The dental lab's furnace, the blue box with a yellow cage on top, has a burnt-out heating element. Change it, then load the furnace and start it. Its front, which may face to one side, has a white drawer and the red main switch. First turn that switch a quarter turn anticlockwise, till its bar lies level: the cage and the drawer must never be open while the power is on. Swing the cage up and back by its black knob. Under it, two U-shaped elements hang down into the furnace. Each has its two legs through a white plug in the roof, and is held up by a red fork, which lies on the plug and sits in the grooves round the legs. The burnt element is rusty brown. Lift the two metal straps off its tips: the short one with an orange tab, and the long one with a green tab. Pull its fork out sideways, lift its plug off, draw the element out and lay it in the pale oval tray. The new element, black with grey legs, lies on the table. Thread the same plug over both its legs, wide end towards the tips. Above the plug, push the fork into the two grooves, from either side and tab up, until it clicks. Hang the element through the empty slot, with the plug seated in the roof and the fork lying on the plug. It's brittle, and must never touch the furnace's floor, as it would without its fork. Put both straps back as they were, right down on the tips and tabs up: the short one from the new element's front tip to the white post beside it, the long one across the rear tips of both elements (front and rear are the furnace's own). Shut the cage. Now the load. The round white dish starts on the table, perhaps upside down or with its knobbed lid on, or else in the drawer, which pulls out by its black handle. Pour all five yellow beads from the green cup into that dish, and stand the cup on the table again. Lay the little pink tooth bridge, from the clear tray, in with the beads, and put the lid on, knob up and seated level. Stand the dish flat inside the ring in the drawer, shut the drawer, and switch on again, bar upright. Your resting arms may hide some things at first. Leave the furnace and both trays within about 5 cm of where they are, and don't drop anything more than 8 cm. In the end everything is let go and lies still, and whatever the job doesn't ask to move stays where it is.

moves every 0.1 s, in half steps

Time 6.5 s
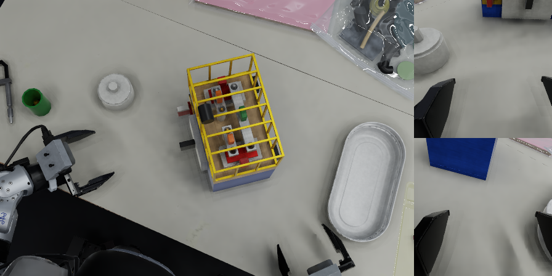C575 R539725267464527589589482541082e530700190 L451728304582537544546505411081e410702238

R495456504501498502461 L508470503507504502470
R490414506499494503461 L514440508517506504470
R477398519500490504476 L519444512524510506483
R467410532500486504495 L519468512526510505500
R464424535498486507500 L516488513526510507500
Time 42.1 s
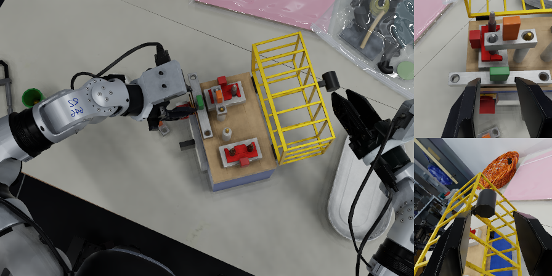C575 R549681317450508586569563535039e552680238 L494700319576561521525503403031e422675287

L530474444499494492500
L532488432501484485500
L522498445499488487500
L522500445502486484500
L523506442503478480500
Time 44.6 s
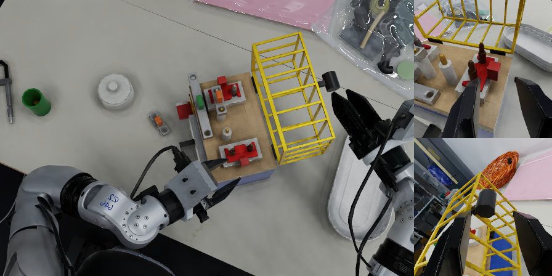C575 R549681317450508586569563535039e552680238 L509699291578534552555502416031e435698282

hold
hold
hold
hold
L506504504500500500490
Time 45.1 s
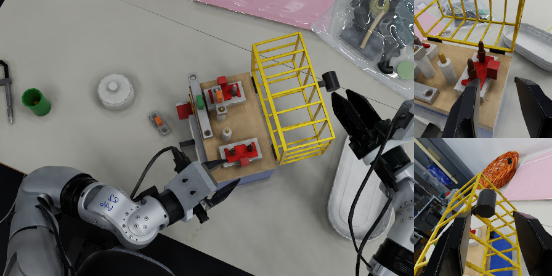C575 R549681317450508586569563535039e552680238 L509699291579534552555501416030e435699282

L514508510502502499490
L518512514502502499494
L518510514
L516508513
L515506511
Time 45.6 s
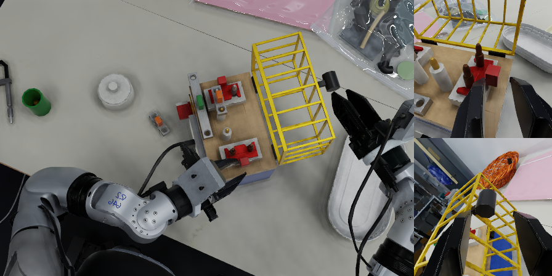C575 R549681317450508586569563535039e552680238 L513702293579533551554502416022e437699281

L513504512
L515504511
L514502510
L509500507
L503498503
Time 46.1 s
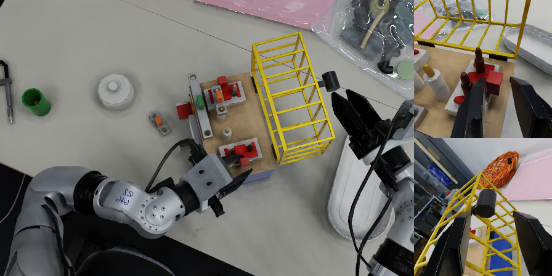C575 R549681317450508586569563535039e552680238 L515703294579533551554502416022e438699282

hold
hold
hold
hold
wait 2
L501500502500500500477
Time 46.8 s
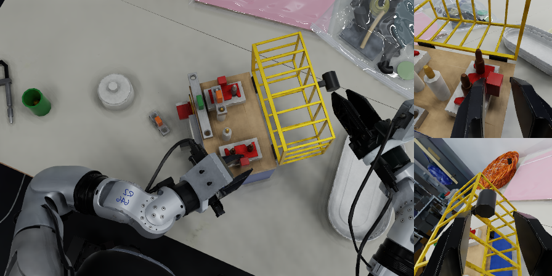C575 R549681317450508586569563535039e552680238 L515702294579533551554502416018e438699282

L501500502500500500477
L501500502500500500486
L500500500500500500486
L500500500500500500486
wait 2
L502500493
L502500484
L504500477
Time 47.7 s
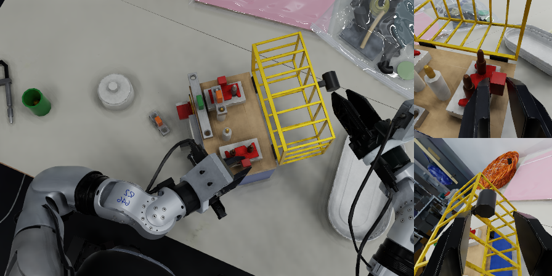C575 R549681317450508586569563535039e552680238 L515702294579533552555502416014e439699282

L505500473
L505486473
L504472477
L502456482
L498446490
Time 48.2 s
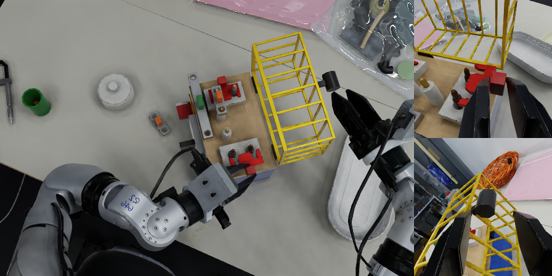C575 R549681317450508586569563535039e552680238 L517695290579531553555503416014e444698283

L498464494
L498488494
L497504497
L499504498
hold
L499504496
L499504498
L482486509499516503490
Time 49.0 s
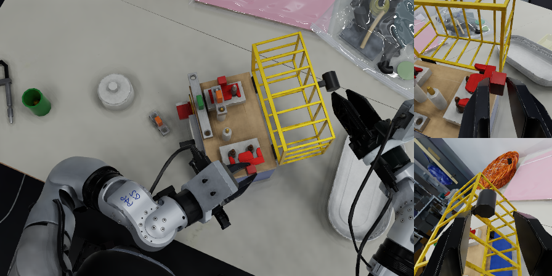C575 R549681317450508586569563535039e552680238 L516692290580533551553502415015e444695285

L465470522501530502490
L449468524501542502490
L445472513497546499490
L438494506495546498490
L433504504497546497490
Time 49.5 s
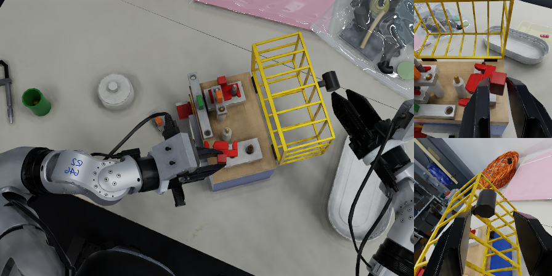C575 R549681317450508586569563535039e552680238 L504691293590537523525499403014e423688283

L433518504500542496490
L438524505503538492490
L455518504505528492490
L458526503509526495490
L456540497507528495490
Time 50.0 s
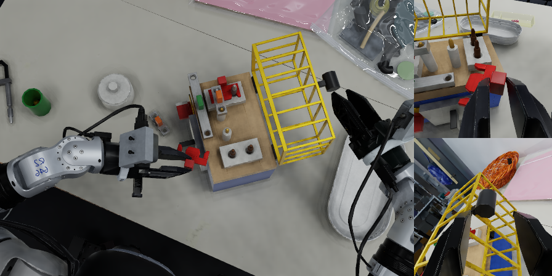C575 R549681317450508586569563535039e552680238 L492699292594534498500495400014e410688271

L454552496504526499490
L456556491506526498490
L458562486504528499490
L456570485504528500490
L458572484505528502490
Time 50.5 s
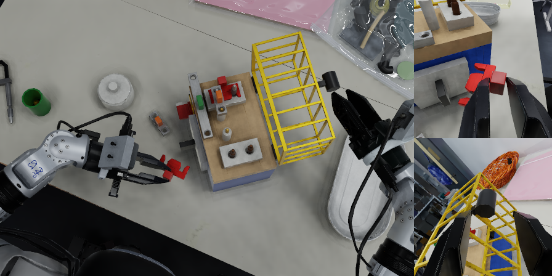C575 R549681317450508586569563535039e552680238 L483712289592533480480497402014e408692265

L459574482505524502490
L462568480505522502490
L470552484503516503490
L479544489503512503490
L484538491501510502490
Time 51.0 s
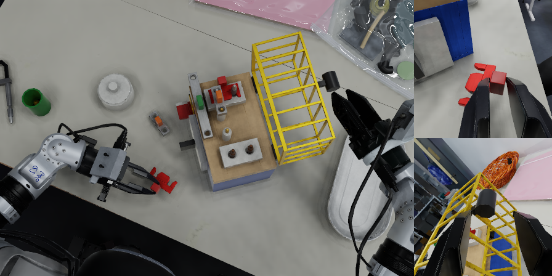C575 R549681317450508586569563535039e552680238 L477724286589534469468499405014e410697263

L486534492501508502490
L487528494501506502490
L490524495
L492514497
L495514498
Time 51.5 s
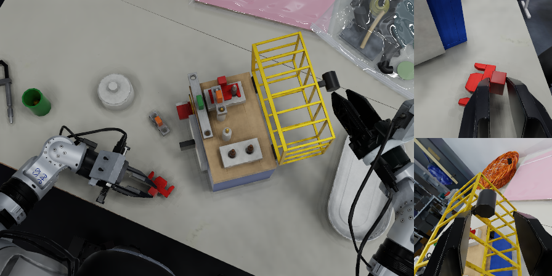C575 R549681317450508586569563535039e552680238 L475730286588534467465499406014e412699263

L497514497
L497518497
L497518497
L497512499
L497506497
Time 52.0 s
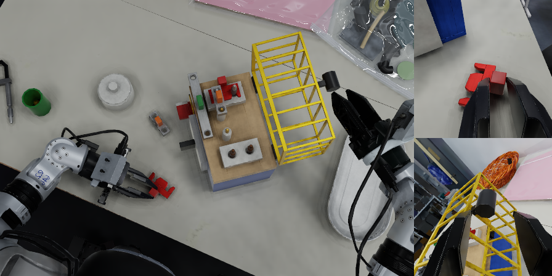C575 R549681317450508586569563535039e552680238 L475732286588534467465499406014e414701263

L497502497
L497500497
L497502497
L499500496
hold
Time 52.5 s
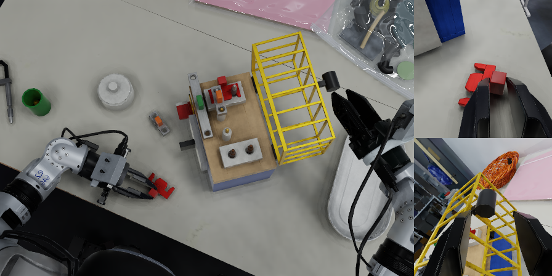C575 R549681317450508586569563535039e552680238 L475733285588535466465499407015e414701263

hold
hold
hold
L500500500500500500531
L498500501500500500531
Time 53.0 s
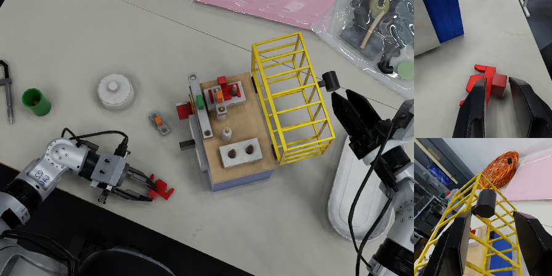C575 R549681317450508586569563535039e552680238 L475733285587535466464499407030e413700263

L498500501500500500524
L500500500500500500506
hold
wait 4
L478490510
L458480518
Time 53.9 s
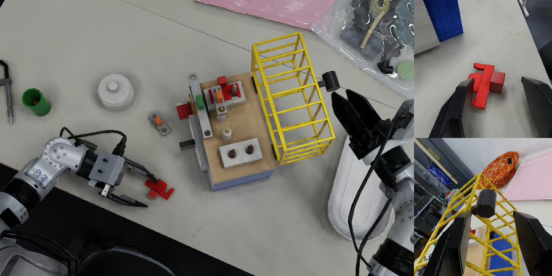C575 R549681317450508586569563535039e552680238 L473732286587535465463499407044e413699263

L485460523502484506500
L526446522504472509500
L560436516504464511500
L572434515504462509500
L571434513503460507500
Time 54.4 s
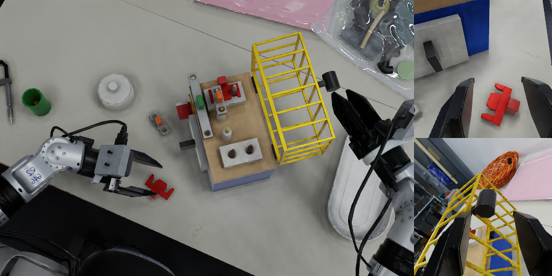C575 R549681317450508586569563535039e552680238 L480721290590542486485499401044e407692264

L570434516502460506500
L573434517501458504500
L574436519500458504500
L558456512498468505500
L537482507498478507500
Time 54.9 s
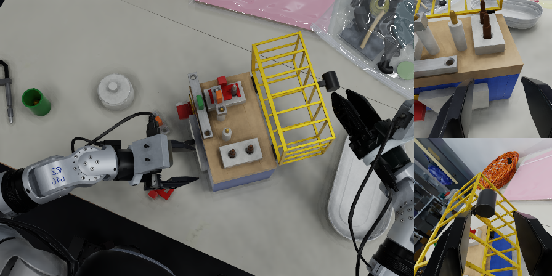C575 R549681317450508586569563535039e552680238 L495706294590543511511501401044e413693272

L523498509498484507500
L520496507500488504500
L516494509501490504500
L515494507501492502500
L515494507501492502500
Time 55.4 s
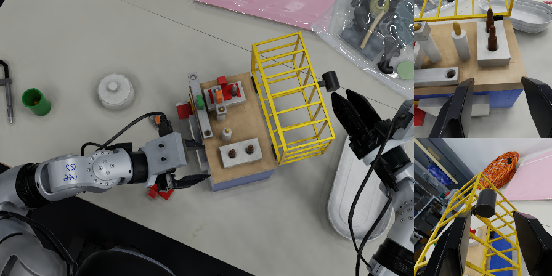C575 R549681317450508586569563535039e552680238 L500705295587546518520500402044e420695277

L515492507501492502500
L514494510503492501500
L509496507503494501500
L505498507
L502496506
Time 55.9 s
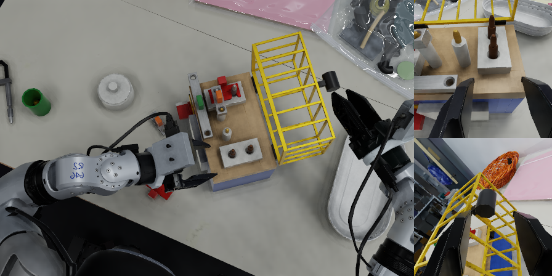C575 R549681317450508586569563535039e552680238 L502705296586547521524501403044e423696278

L502496506
L502496506
L503494507
L502496506
L501498504
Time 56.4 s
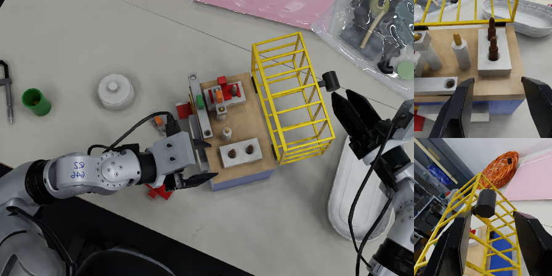C575 R549681317450508586569563535039e552680238 L502704296586547521524501403044e424696279

hold
hold
L506502504
L514504508
L520510507
L519512506501500502500
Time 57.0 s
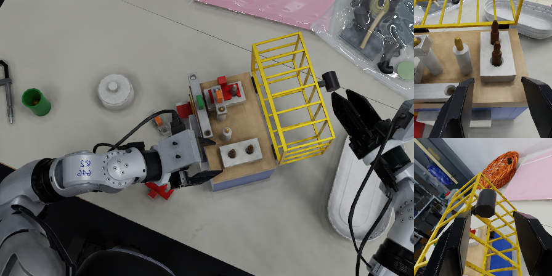C575 R549681317450508586569563535039e552680238 L504705297586547522524501403044e426697279

L517510504
L514508503
L514506503
L516506502
L517506504
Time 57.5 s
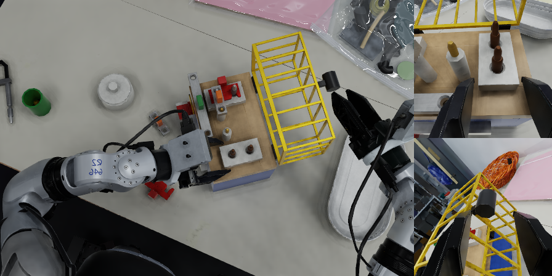C575 R549681317450508586569563535039e552680238 L507707298585548522524502403044e429698280

L510504503
L504500500
L504498499
hold
L504498499
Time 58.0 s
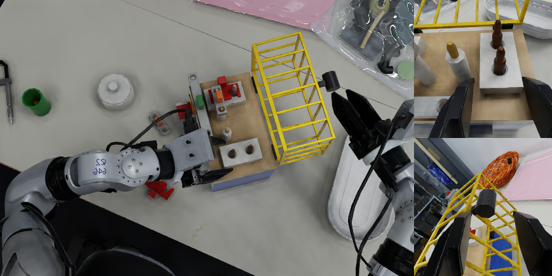C575 R549681317450508586569563535039e552680238 L508708298585548522525502403044e430698280

L502496499
L502496499
hold
hold
hold
hold
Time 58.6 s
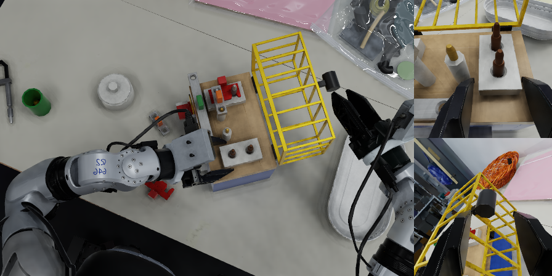C575 R549681317450508586569563535039e552680238 L508708298585547522524502403044e430698280

L500500500500500500460
L500500500500500500460
L500500500500500500465
L500500500500500500465
L500500500500498500465
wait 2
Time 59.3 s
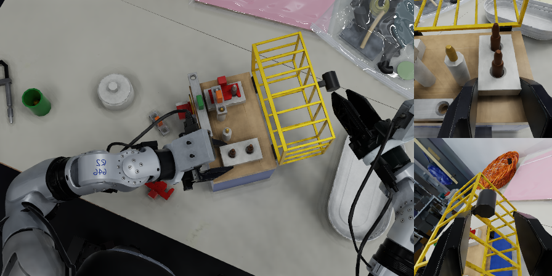C575 R549681317450508586569563535039e552680238 L508708298585547522524502403035e430698281

L500482500
L500462500
L500448500
L498444501
L497450497
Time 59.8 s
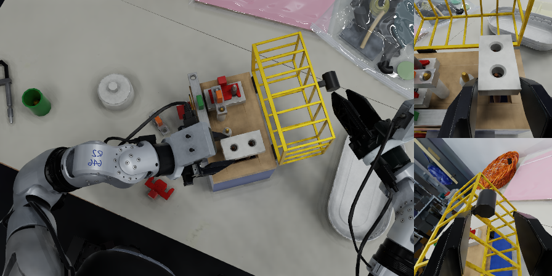C575 R549681317450508586569563535039e552680238 L509698299585546524526504403035e433694284

L496454495
L497454497
L498452494494502502490
L488470479491518499490e478468510
L476486464487532494490e454484496
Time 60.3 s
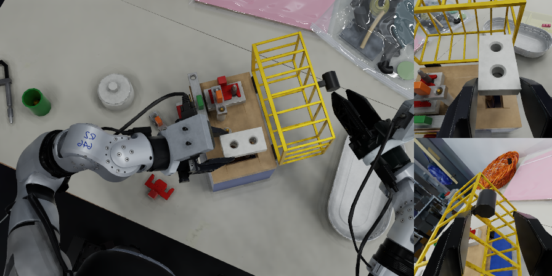C575 R549681317450508586569563535039e552680238 L507689297586547518519501402035e434689288

L470502449489540489490
L475506441492544484490
L472526444497538486490
L471538451499532487490
L474542459500526489490
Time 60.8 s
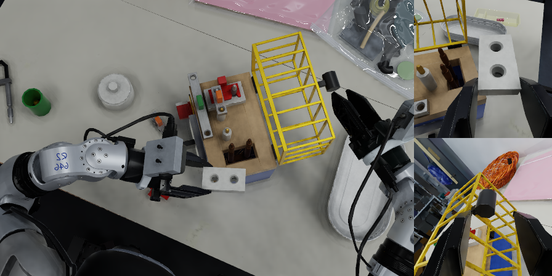C575 R549681317450508586569563535039e552680238 L501694285591541491494492401035e423693280

L478550470504520494490
L478562476508514499490
L475572480510510503490
L484550485508508503490
L485552489508504503490
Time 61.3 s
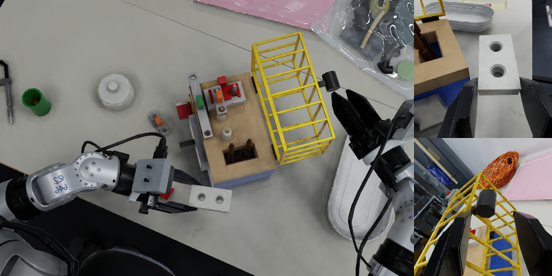C575 R549681317450508586569563535039e552680238 L496708280590540484484496401035e414697269

L482564487509502507490
L478576487508500510490
L483558489507502508490
L488550490504502505490
L492544490503502503490
